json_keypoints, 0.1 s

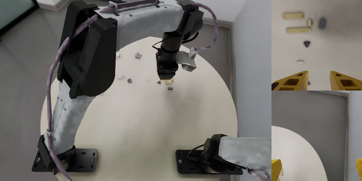R 341 -330 371, 76 -15 -64, -12 -99 9, 94. L 295 -102 104, 2 -1 -100, -100 -3 -2, 26. Camera -45 -5 527, 53 2 -85, 1 -100 -1
{"right": {"points": [250.4, -312.1, 447.8, 348.0, -273.6, 366.3, 334.4, -386.3, 376.5]}, "left": {"points": [292.4, -101.0, 223.5, 272.4, -102.5, 103.0, 317.9, -101.3, 104.1]}}

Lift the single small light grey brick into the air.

{"right": {"points": [251.1, -313.7, 449.8, 349.7, -277.3, 368.7, 334.6, -389.8, 379.9]}, "left": {"points": [295.7, -126.6, 204.5, 273.8, -124.4, 84.4, 318.6, -129.2, 84.6]}}
